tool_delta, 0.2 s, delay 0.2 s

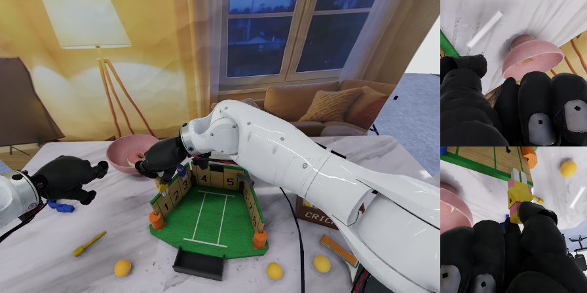R -168 417 313, -23 92 -31, 80 -1 -60, 13, tips -50 -118 188, -40 -138 195, -50 -116 104, -25 -109 113, -14 -106 107. L -325 418 299, 19 95 24, 3 -25 97, 33, tips -24 117 209, -10 148 210, -23 116 122, -2 109 119, 11 106 111. Camera 619, -1 69 72, 100 2 0

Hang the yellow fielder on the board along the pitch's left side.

R505498515500500500487t500500500i500500500 L500500500500500500501t500500500i500499500
